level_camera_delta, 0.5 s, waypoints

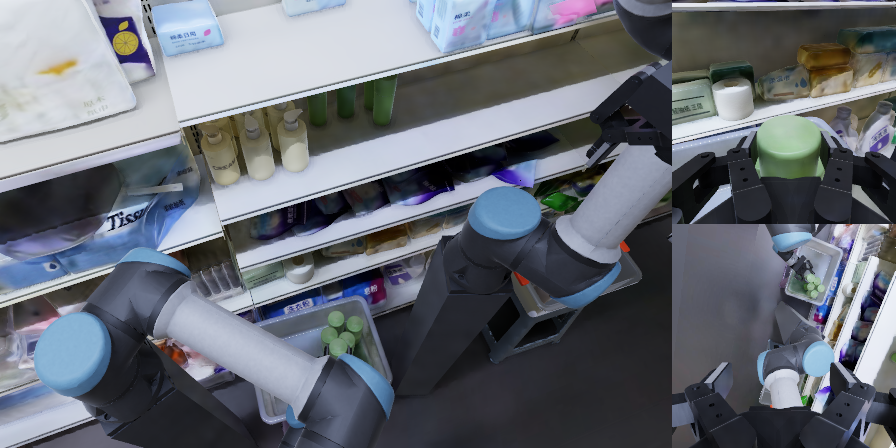R 270 337 236, -1 99 10, -58 -9 81, 85. L 6 1348 381, 5 31 95, 100 0 -5, 51. Camera 939, 0 85 52, 100 0 0

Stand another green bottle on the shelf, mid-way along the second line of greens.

R500500500500500500500 L505428499500544500460
